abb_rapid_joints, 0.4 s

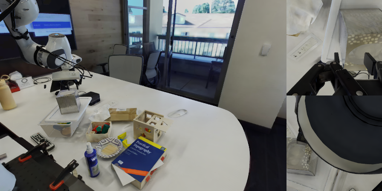R joints 13 21 15 -131 12 171 -30, 542 293 284, 25 25 -93, -69 72 1, 48. Camera -8 -539 658, 78 45 -43, 50 -86 0
MoveAbsJ [13.4,21.1,14.7,-131.2,11.9,171.4,-30.1], vmax, fine, tool0;
g_MoveTo 47.5;

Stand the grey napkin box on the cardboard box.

MoveAbsJ [12.9,22.2,15.1,-129.8,11.9,171.7,-31.1], vmax, fine, tool0;
g_MoveTo 48.0;
